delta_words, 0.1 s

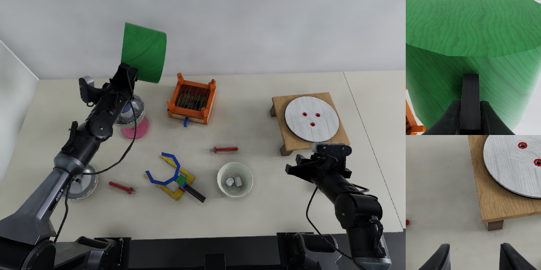R 289 626 231, -4 68 73, 99 10 -4, 34. L -208 513 440, 18 26 95, 36 -92 19, 11. Camera 857, -1 90 44, 100 1 0

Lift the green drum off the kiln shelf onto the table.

R right 8 down 11 near 13 tipaway 1 ccw 2 tipright 6 close 1 L left 63 down 20 away 7 tipaway 1 ccw 8 tipleft 11 close 11
